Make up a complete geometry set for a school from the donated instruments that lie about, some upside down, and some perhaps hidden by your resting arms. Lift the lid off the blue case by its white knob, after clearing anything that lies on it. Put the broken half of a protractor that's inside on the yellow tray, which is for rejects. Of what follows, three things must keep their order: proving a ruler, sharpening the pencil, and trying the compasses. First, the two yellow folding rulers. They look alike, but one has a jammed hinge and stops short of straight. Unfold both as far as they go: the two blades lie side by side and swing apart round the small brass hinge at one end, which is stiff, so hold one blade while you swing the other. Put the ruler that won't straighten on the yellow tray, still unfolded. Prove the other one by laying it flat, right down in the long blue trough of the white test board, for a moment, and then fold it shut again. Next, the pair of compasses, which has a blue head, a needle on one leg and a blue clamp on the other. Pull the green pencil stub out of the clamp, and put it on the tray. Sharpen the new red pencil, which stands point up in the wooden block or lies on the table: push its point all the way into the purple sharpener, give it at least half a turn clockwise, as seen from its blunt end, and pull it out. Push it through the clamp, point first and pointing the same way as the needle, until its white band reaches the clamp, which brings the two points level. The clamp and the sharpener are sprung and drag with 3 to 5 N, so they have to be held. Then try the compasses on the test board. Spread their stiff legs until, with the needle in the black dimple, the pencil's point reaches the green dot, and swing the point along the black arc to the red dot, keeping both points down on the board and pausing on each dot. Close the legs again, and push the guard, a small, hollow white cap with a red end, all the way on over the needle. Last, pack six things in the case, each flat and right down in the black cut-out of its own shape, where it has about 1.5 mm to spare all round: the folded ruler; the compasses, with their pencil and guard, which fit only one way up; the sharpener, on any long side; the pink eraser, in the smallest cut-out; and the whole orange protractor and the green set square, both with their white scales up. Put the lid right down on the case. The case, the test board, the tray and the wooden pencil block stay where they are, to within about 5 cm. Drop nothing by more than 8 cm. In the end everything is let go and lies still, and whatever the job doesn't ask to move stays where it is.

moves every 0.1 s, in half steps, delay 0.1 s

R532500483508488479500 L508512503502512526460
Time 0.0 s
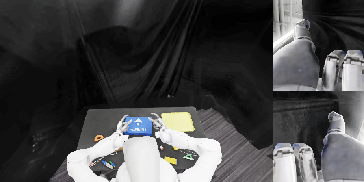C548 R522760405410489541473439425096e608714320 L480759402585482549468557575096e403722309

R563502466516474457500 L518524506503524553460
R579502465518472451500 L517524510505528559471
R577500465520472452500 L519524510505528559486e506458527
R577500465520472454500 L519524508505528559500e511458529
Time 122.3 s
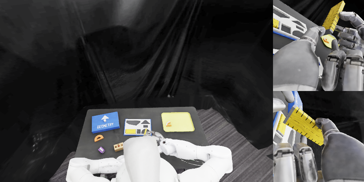C548 R512768369401508514485421440038e617714309 L505774356533468589594506467027e402730301

L511492529
L506494521
L505494514
L503496510
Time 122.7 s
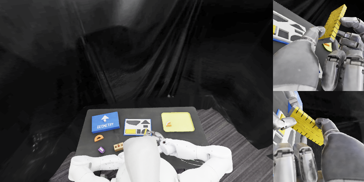C548 R512768369401508514485421440038e617714309 L507772363532467589595507468027e405731304

L503498506
hold
hold
hold
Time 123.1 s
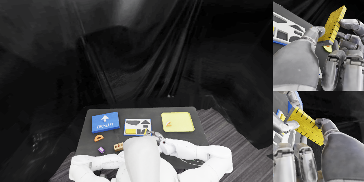C548 R512768369401508514485421440038e617714309 L507772364532467589595507468027e405730305

hold
L500502500500500500472
L500500500500500500472
L500500500500500500494
L500500500500500500494
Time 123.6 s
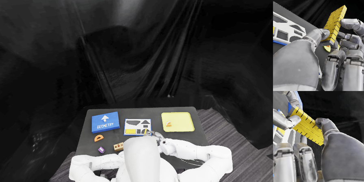C548 R512768369401508514485421440038e617714309 L507772364532467589595507468008e405730305

L500500500500500500494
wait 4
R500500500500500500519
R500500500500500500519
R500500500500500500515
hold
hold
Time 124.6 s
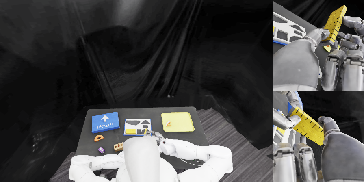C548 R512768369401508514485421440050e617714309 L507772364532467589595507468008e405730305

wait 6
R518500498
R535498495
R543498496
R543496494
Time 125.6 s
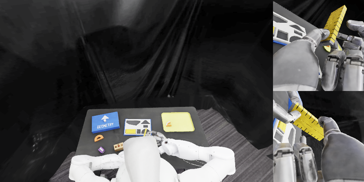C548 R517768368401508514485421441050e619711307 L507772364532467589595507468008e405730305

R523454510503484488500 L485482507525512514494
R506414527504466476500 L469466515550526529494
R501404538507458470500 L464462521555528533494
R500408540507454468500 L466462519555528533494
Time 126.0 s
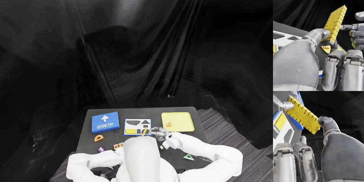C548 R521758370401517501486423438050e622704305 L504768365545456578589524462008e403726306

R498428540505452466500 L470462517555528531494
R498450540505452466500 L472464518555528531494
R496474540507452466500 L478464518555528533494
R494492540507452466500e435454578 L482466518555528533494
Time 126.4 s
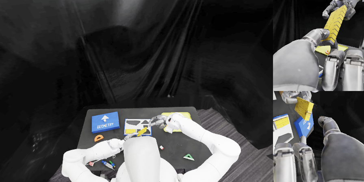C548 R521743380417544465492429430050e617695316 L497759369574444538567565464008e399715308

R496498522502472482500e455458548 L488468519555528531494
R495496506500494496500 L494470518555528531494
L500472518555528531494
L504474518555530531494e521448534
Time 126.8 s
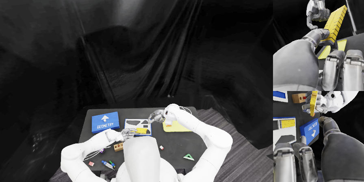C548 R520742384430553453496431428050e609689324 L495753373589455503545588483008e399708312

Re496476504 L513478517557530533494e525444536
Re494470503 L516476520557528531494
L522480518555528531494
L526482518555528533494
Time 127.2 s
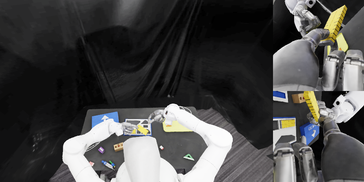C548 R520742384430554453496431428050e609686325 L498748377593490465518596521008e405696319

L530484519555528531494
Re494472503 L530484519555530531494e540448528
Re492470503 L534486519555530533494e542446524
L536486519557528531494
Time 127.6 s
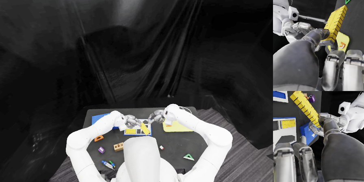C548 R520742384430553453496431428050e608684325 L503746381583526450506585553008e411688324

L521492510531516517494
L506496501506504505494
hold
hold
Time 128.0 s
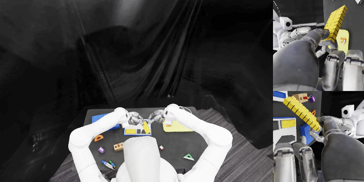C548 R520742384430554453496431428050e608683325 L508744383571549450503570572008e416682327

hold
hold
hold
hold
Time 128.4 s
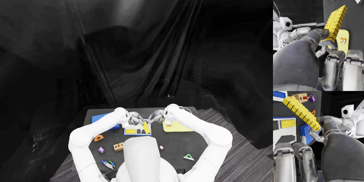C548 R520742384430554453496431428050e608683325 L508744383571549450502570572008e416682327

R489510493500500502476
R477522484500500504476
R476524482498500502493
R477518484
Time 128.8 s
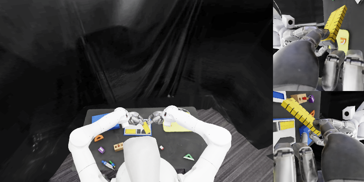C548 R517745382429552453497431428027e607684326 L508744383571549450502569572008e416682327

R483514486e491486507
R491510491e491482505
R492504495
R494504497
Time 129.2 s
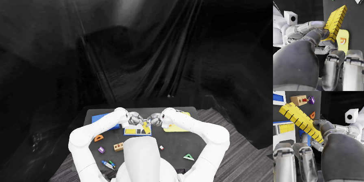C548 R514747380429552453497431428027e605682327 L508744383571549450502569572008e416682327

hold
hold
hold
hold
R500500500500500500472
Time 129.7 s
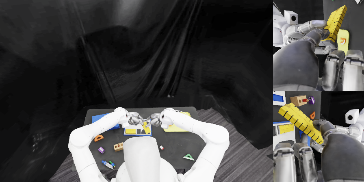C548 R513747380429552453497431428027e605682327 L508744383571549450502569572008e416682327

R500500500500500500472
R502500498500500500494
R502500498500500500494
R500500500500500500494
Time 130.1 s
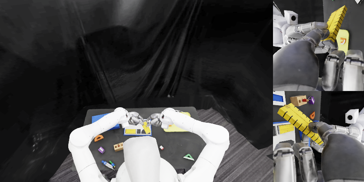C548 R513747380429552453497430428009e605683327 L508744383571549450502569572008e416682327

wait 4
R503500510499508508494 L491504507497492492494
R506500519496514518494 L481508512495484486494
R505500516497512516494 L483508511497486488494
R505500516497514514494 L483508511497484488494
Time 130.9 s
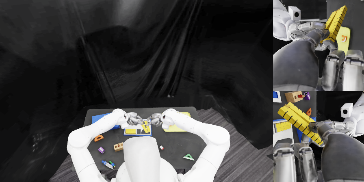C548 R514747382423547456498429429009e606684326 L506745384576544453502571571008e414684326

R506500521496518518494 L479510512495480484494
R505502516499512516494 L485508511495486488494
R507502517497514516494 L485508511495486490494
R506500521494518520494 L481510512495480486494
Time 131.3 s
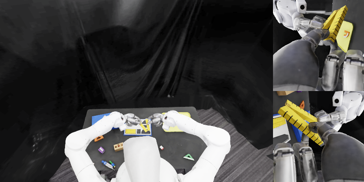C548 R515748386413535465499428431009e608688325 L502747387586534462501573568008e409688323

R505502514497512514494 L485510507497486490494
R505502514497514514494 L485510507497486488494
R506502523496520520494 L481512510495478484494
R505502514499512514494 L487510507497486490494
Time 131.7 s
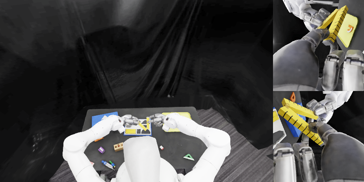C548 R517749390406523475500425434009e610691324 L498748389593524473500575567008e406692321

R505502512497512514494 L488510505497486490494
R506502521494520520494 L481512508495478486494
R506506523494522522494 L481516508493476483494
R506506521496522522494 L481516508495476484494
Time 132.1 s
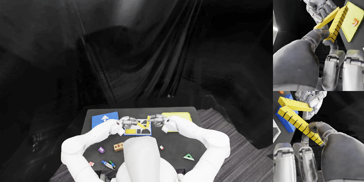C548 R518750393401510486501423436009e610695323 L495751390598514486499577564008e403696318

R506506521494524522494 L483516507495476484494
R506506521494524522494 L485516507493476483494
R506508519494522522494 L486516505493476483494
R504508518494522522494 L486516503495474484494
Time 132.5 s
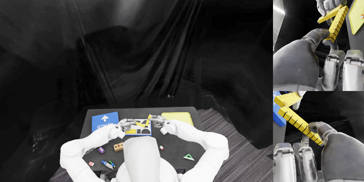C548 R519751398400493504503420439009e610701322 L491753392600501504497579561008e400701315

R503508516494524522494 L488516503495474486494
R503508516494524520494 L490516503495476486494
R501504510497514510494 L496510502497486492494
R501504508497512510494 L496508500497486492494
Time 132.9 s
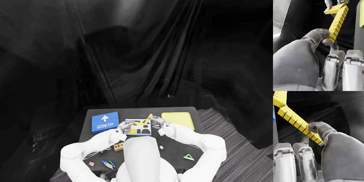C548 R520753401404480521505418442008e609706322 L489756393597490522495581558008e399706312

R501506512495518516494 L496510502497480488494
R499508508495514512494 L496510500497486492494
R499506508497514512494 L498508502497486492494
R501506510497518514494 L498508502497484490494
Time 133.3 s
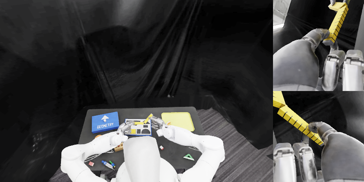C548 R520755403409472532506417445008e608709322 L488758394593484533494583556008e399709311

R499506508495516512494 L498510500499484492494
R499506508495514512494 L500508500499484492494
R499506508497514510494 L502508500497486492494
R497504506497512510495 L500506500497488492494e503532486
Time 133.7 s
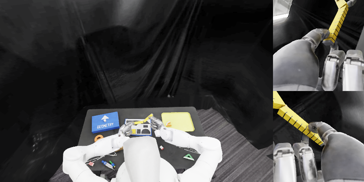C548 R520756405417466543507416447008e607713322 L487759394587478545493584554008e400714310

R497504506497510510495 L500506500499490494494e501534484
R497506506497510508495e495528490 L502508498499490494494
R497504506497510508495e497530488 L504506500499490494494
R498506504495510508495 L504506500499490494494
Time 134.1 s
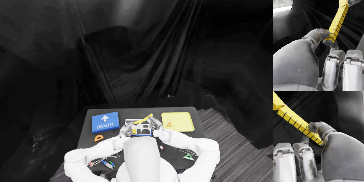C548 R520757406423461551508415448008e605718321 L487760395581475552493585552008e401719308

R498504504495510508495 L502504500499490494494e505532484
R498504504497510506495 L502504500498490496494e506534480
R496506504497510506495e493528487 L502506498498490496494
R496504504495510508495e491534485 L504504500499490494494
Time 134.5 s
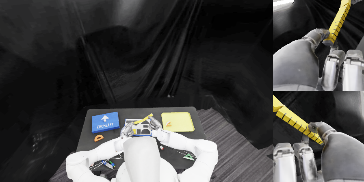C548 R520758407429459558509414449008e603721320 L487761395576472559492586551008e402725306

R498506502495510508495 L504504500499490494494
R496504504497510508495 L504502500499488494494e512538479
R494506503497508508495 L504502500499490494494e512544475
R496504500e493520489 L504504496
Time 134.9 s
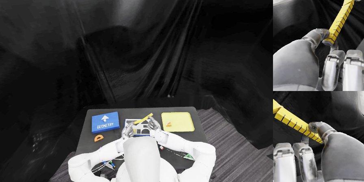C548 R520759408437456564510414450008e602726318 L487762396569470566491586549008e404730304

R496502498e499514488 L504500498
R496502498 L504500498
R496502498 L504500498
R496500498
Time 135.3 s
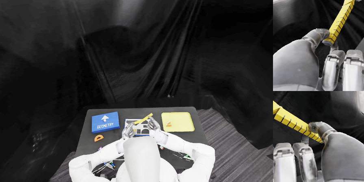C548 R520759408438456565510414451008e601729317 L487762395568469567491587549008e405732303

R496500500
R496500500
R496500498
R496500498
R496500498
R496500498
R496500500
R496500500
R494500497498500500519
R496502498498500500519
R496502498500498500511
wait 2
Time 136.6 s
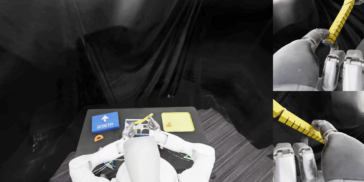C548 R519759408438456565510413451021e601729317 L487762395568469566492587549008e405732303

hold
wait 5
R511506489500500500514
R522514478500500500514
R528520474500500500506
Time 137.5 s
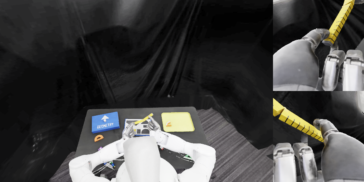C548 R521760406438456565510413451031e602729316 L487762395568469566492587549008e405732303

R529520472e519516464 Le504522480
R525500472518494474500e527502466 Le504526476
R522482474533488449500 L500504498
R524472478539486443500
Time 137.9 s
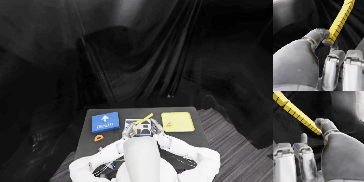C548 R526762400429460558500418443034e607728310 L487763395568469566492587549008e406735300

R522472478539484443500
R516474477539484443500e532468483 Le506526476
R512478477539486443500e528472480 Le508528475
R506482474537486443500
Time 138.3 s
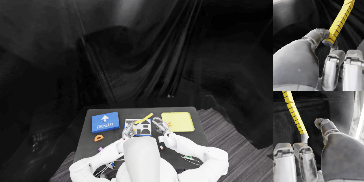C548 R530756395410481539477444420034e615720308 L487762395568469566492587549008e406737299

R500480476539484443500
R494484477539484443500
R486486477539486443500 Le508520481
R478488476539486443500 Le508522479
